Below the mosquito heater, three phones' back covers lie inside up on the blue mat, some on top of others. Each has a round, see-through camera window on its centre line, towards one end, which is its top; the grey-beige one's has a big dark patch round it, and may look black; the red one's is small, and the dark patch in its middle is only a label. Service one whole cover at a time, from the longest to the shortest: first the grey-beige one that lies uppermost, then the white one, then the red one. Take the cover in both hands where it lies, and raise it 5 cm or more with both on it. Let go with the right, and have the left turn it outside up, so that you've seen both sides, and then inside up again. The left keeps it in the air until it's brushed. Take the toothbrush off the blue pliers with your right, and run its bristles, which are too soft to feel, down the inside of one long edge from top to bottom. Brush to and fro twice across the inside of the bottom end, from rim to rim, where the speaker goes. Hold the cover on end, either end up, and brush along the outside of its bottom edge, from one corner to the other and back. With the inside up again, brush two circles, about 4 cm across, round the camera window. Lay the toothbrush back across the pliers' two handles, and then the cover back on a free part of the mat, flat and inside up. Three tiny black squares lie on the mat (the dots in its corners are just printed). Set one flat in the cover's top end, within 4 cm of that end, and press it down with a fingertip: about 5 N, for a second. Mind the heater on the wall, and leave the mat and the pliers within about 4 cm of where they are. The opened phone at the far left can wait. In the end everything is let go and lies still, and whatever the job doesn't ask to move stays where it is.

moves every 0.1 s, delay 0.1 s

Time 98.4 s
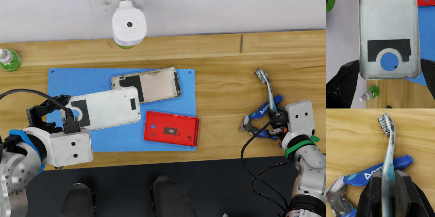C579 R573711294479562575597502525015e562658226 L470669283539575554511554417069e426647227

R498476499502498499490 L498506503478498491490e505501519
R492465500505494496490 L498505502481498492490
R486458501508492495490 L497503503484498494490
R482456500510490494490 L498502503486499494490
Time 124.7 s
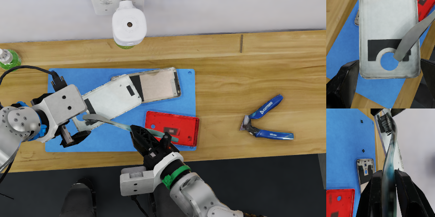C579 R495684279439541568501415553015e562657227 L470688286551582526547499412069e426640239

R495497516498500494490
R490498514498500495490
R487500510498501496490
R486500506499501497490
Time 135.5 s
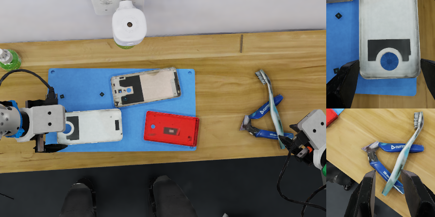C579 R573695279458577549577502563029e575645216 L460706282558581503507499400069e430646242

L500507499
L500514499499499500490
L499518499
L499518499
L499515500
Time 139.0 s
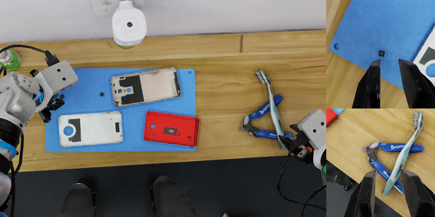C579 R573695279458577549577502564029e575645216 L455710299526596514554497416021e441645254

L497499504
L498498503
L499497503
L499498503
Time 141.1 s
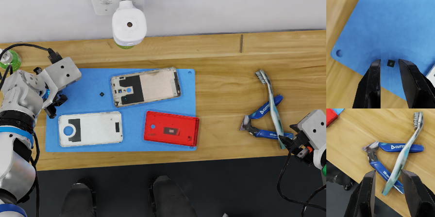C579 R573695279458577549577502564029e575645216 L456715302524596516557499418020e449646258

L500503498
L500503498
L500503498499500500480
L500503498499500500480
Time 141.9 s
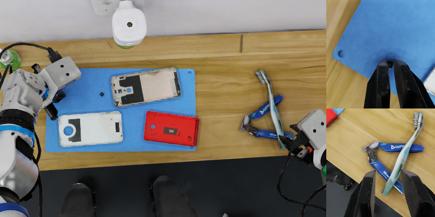C579 R573695279458577549577502564029e575645216 L455715302524596516557499418007e450646258

L500496497
L500489497
L508483485500498500494
L513479476502495500494
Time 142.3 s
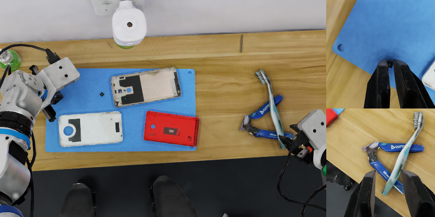C579 R573695279458577549577502564029e575645216 L454713300521597515557500418007e446646256

L519477471502494498494
L522480474503494498494
L517487476503494498494
L512492479503495499494
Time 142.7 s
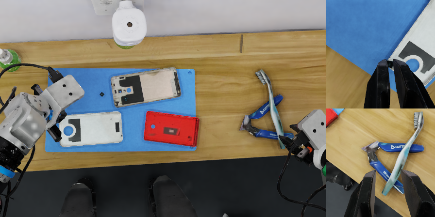C579 R573695279458577549577502564029e575645216 L458709289519597517563501422007e436648247

L508493484503496499494
L506493488503496499494
L504494494502497499494
L503496496502497499494
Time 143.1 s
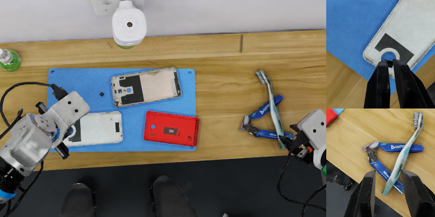C579 R573695279458577549577502564029e575645216 L460708282518597519566503425007e435651241

L504499495502498499494
L505501494501498499494
L504500495502498499494
L503500495502497499494
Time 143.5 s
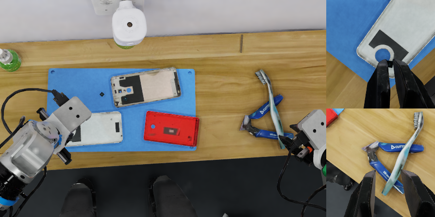C579 R573695279458577549577502564029e575645216 L461709280517596521568504427007e435653239

L504500494501497499494
L504499497
L502498499
L501498500
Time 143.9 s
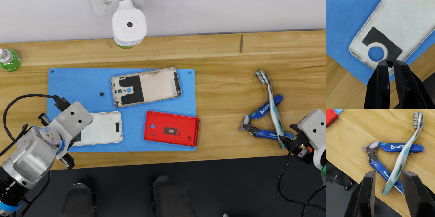C579 R573695279458577549577502564029e575645216 L462710278516596521570504429007e436654237

L502498501
L502498501
L502498501
L501498500
hold
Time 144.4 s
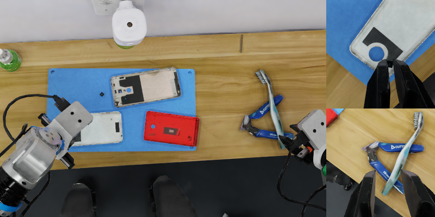C579 R573695279458577549577502564029e575645216 L462709278516596522570505429007e436654236

hold
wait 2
L501504501
L502507501
L502509502501499500494
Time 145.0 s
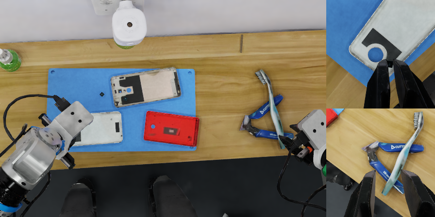C579 R573695279458577549577502564029e575645216 L462710278517596522570504429007e436654236

L501507501
L500507500
L499508501
L499507501
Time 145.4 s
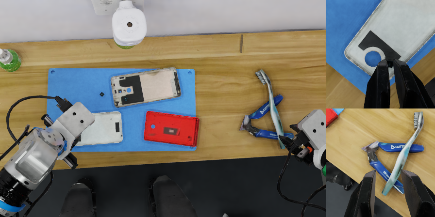C579 R573695279458577549577502564029e575645216 L463712278518596523571503430007e437655236

L498506500
L499505500
L499504500
L499503499
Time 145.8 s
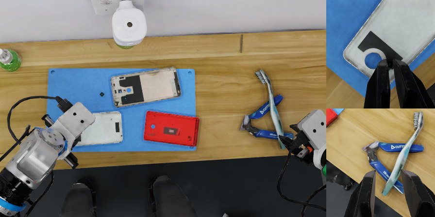C579 R573695279458577549577502564029e575645216 L463713278518596523571504430007e437655236

L499502499
L499502500
L499502500500501501514
L499502500500501501511
L500500500500501501507
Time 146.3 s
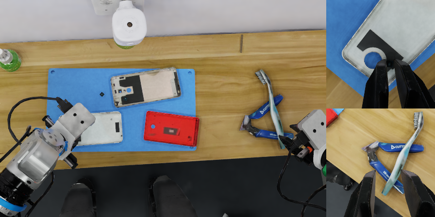C579 R573695279458577549577502564029e575645216 L463714278517596523571504430013e437656236

hold
hold
hold
hold
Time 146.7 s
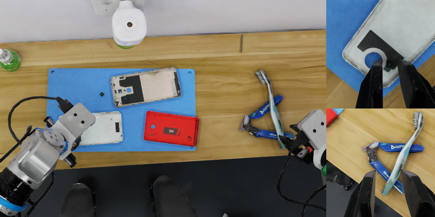C579 R573695279458577549577502564029e575645216 L463714278517596523570505429017e437656236

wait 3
L500496500
L501492500
L500492502
L497494503
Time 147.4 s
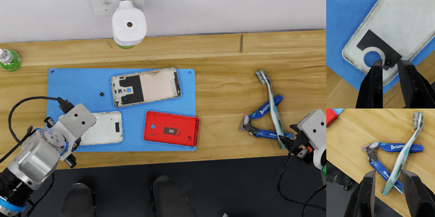C579 R573695279458577548577502564029e575645216 L463713278516596523570505429017e437655236

L497498503
L497501503
L498501503
L498501502
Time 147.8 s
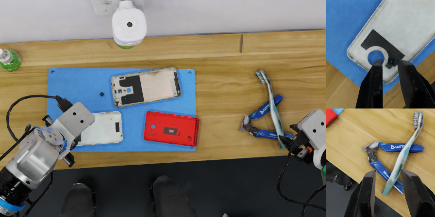C579 R573695279458577548577502564029e575645216 L462712279516596523570506429017e437655236

hold
hold
L498500500500499499493
L497500500500499499493
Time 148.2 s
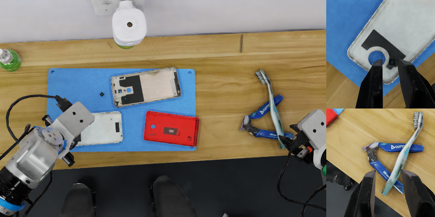C579 R573695279458577548577502564029e575645216 L462712279516596523570506429016e437655236

L498501501
L499502500
L499503499
L500502499
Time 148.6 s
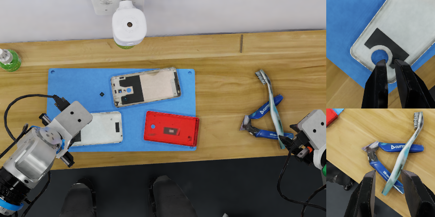C579 R573695279458577548577502564029e575645216 L461713279516596524570506429010e436655236

L500503499
L500504499
L500503499
L501502498
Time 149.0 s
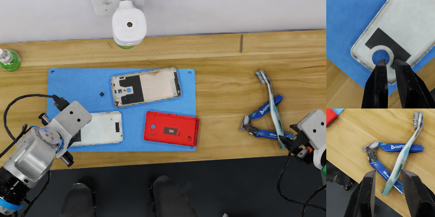C579 R573695279458577548577502564029e575645216 L461713279516596524571506429010e436655236

L501502498
L501502498
L501502497
L501501498
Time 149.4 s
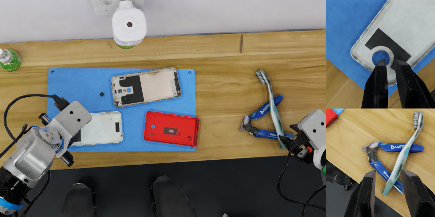C579 R573695279458577548577502564029e575645216 L461713279516596524571506429010e436655236

L501501498
L501501498
L501501498
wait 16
R498500500500499500540 L500499499
R496501500500497500540 L500498499
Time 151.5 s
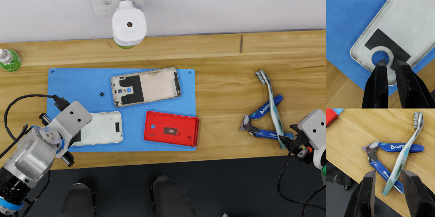C579 R573695279458577548577502564036e575645216 L461713279516596524571506429010e436655236

R489502501500493500537 L500497499
R483503501499489500518 L500496499
R478503501499487500507 L500494501
R476504500499487499500 L499492502
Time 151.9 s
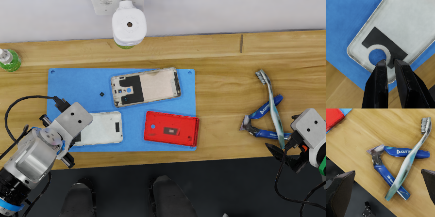C579 R570696279454577545572502570079e575645217 L462713278516596523570505429010e436655236

R472504501500487499500 L499488504
R468503501500487499500 L499484505
R465504502500487500500 L502483506502503499540
R464505501500487500500 L505484507503506497540
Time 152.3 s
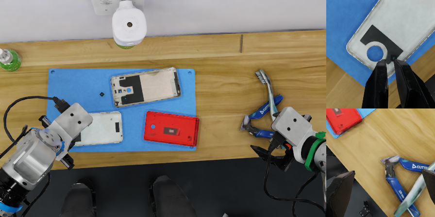C579 R561697279449577537560502580079e574646219 L462711277517596522570504429017e435654236

R464505501500487500500 L514482507503512494540
R464506501499487500500 L523481507503517492538
R463507502499487500500 L533481508503521490525
R463508501499487499500 L537484508503522490510
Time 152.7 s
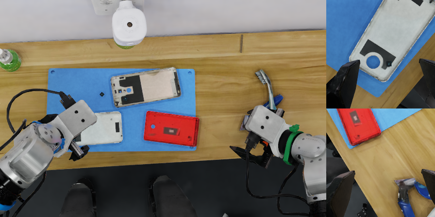C579 R549698280444578529548502588079e572648223 L467705279526594520559501419074e434651239

R465509500500487499500 L540488507503522490500
R467509500500487499500 L540492508503521491500
R477506500500491500500 L527496506502514494500
R479508499499491500500 L525498508503514495500
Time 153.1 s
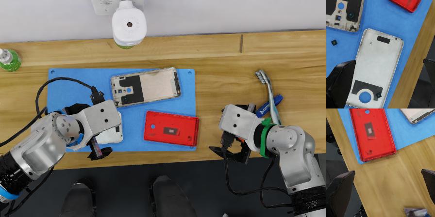C579 R538701280441578520535502594079e570651227 L481702280542590513537496407079e436650244

R477509499499490500500 L530499510504516493500
R481507500500491500500 L525498510504513494500
R484508499500491500500 L522502509503513495500
R484509500500491500500 L523502509503513494500
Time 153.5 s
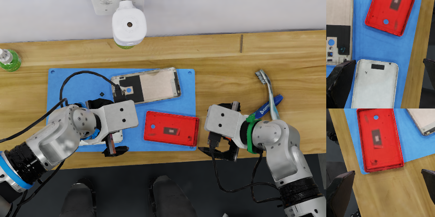C579 R533703280440579514526502596079e567652230 L491702281551586506521495402079e441650248

R484508501500491500500 L524502510504513494500
R488507499500493500500 L517503509504512495500
R491505499500495500500 L514503509504511496500
R492503500500496500500 L512502509503510496500
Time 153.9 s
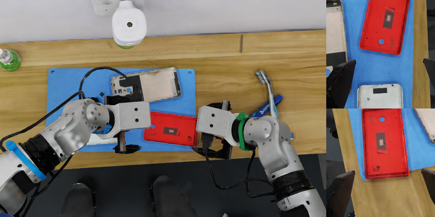C579 R529706280439579510519503598079e565653233 L499704282557582499505495400079e446651251

R493501501500496500500 L510501508503508496500
R493501500500496501500 L508500508503507497500
R494500500500497501500 L505499507503504498500
R494499501 L505499507503505498500
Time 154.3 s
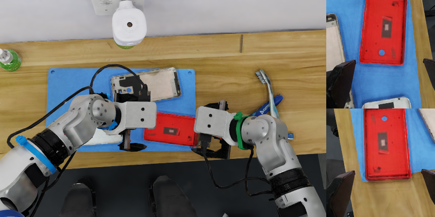C579 R529707280439579508516503599079e565653234 L502706283560580494496496400079e450652253

R494499501 L505500507503506497500
R494499501 L506501507503507497500
R496499500 L505500507503505498500
R498499501 L503498507503503499500
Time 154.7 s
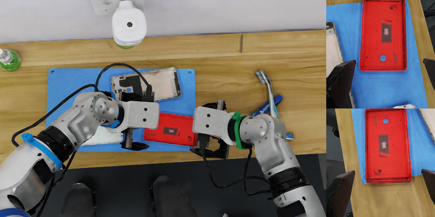C579 R528707280439579507515503599079e564653234 L504708283562578491489497401079e452652254

L501497507502502499500
L500496507
L501495506
L501495506
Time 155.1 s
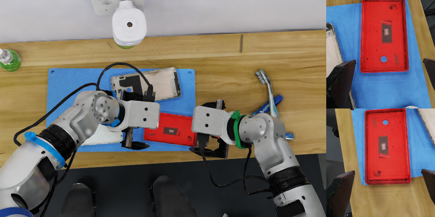C579 R527707281439579507514503599079e564653235 L504708283563577490487497401079e454652254

L502495506
L501496505
L501497503
L500498502
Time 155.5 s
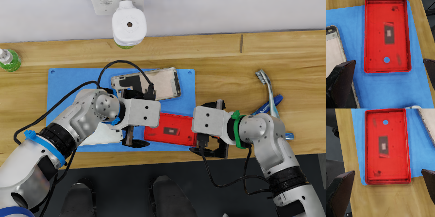C579 R527707281439579507514503599079e564653235 L505707284563577491486499401079e454651255

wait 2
R501507500501500500500 L500506501501499501500
R503513501502499500500 L500513500
R503516501 L498517500
R503516501 L498517498
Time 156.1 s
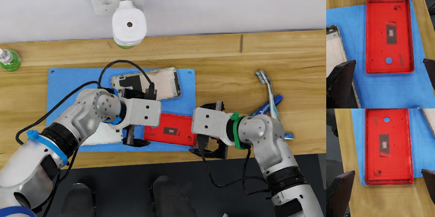C579 R527709280438578507514502599079e563654235 L505709285563577492487500401079e456652255

R502514500 L497515498
R502512500 L498513498
R502508500 L498510499
R501506500 L498507499
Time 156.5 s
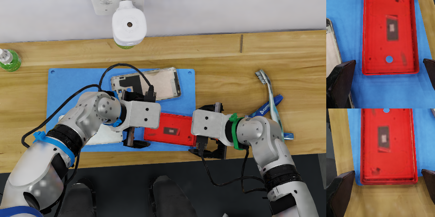C579 R528714281438578507513502599079e561655236 L505713284563577492488499401079e459652255

R501503500 L499505499
L500503499
L499503499
L500502498
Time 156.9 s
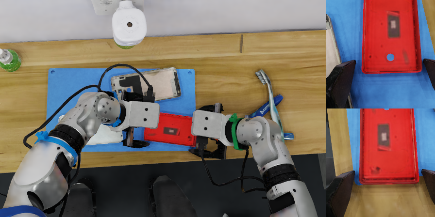C579 R528714281438578507513501599079e561655237 L505714285563577492488500401079e461652255

R500501500501500500460 L500502498501501501460
R500501500500500500460 L500501498501501501460
R500501498500500500460 L500501498500501501460
R500501498499500500460 L500501498500501500460
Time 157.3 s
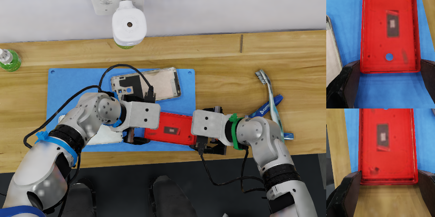C579 R528715281438578508514500599063e561655237 L505714285562578493488500401065e460652255

R500501499500500500460 L499501499500501500460
R500501499500500500460 L500501499500500500460
R500491499 L500491499
R500481499 L500480499
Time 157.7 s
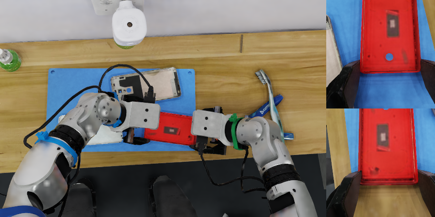C579 R528714281439578508514500599063e561655236 L505714285562578493487501401065e459652255

R500463499 L502462499
R502450499 L503449499
R501459499 L504459498
R501474499 L503474498
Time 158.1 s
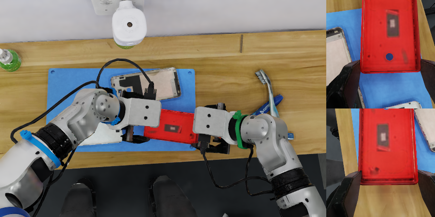C579 R528703281439579509513499599063e565652234 L504703285562579493487501401065e451650255

R501489500 L501488499
R501493501 L501492501
R502496501 L501494502
R502496502 L501495502
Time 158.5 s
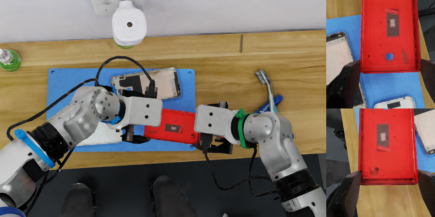C579 R528700280439579508513500599063e567651233 L504700284561579493487501401065e449649255

R502496502 L501495502
R502496502 L501495502
R502497502 L501496502
R501498501 L501497501
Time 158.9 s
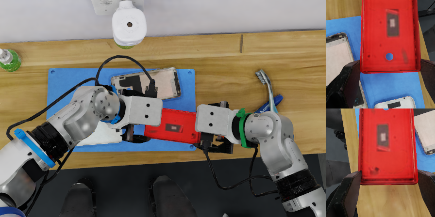C579 R528699281439579508513500599063e567651233 L504699284561579493487501401065e449649255

L500498501
hold
hold
hold
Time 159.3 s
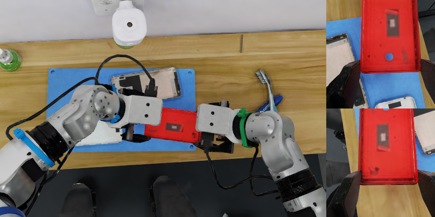C579 R528698281438578508513500599063e568651233 L505698284562578493487501401065e449649255

R501501500500500500518
R501501500500500500518
R500501500500500500515
R499500500
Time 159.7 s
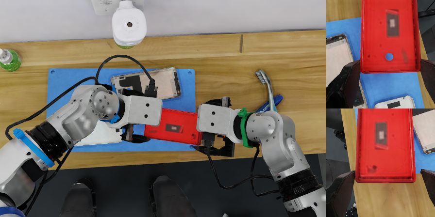C579 R528698281439579508513500599078e568651233 L504698284562578492486500401065e449649255

hold
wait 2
R506495499
R513491498
R522484497500501501500
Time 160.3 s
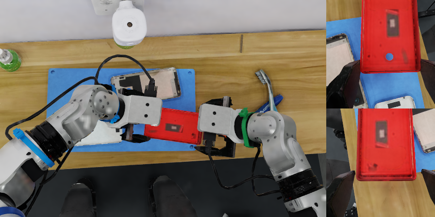C579 R530698281439579508513500599079e568650233 L504698284562578492487500401065e449649255

R526480497500503502500 L499499500501500501490
R527483499501509503460 L493496501508500502490
R526487502503515504460 L487492501514501503490
R527490505504519504473 L482490500519501504490
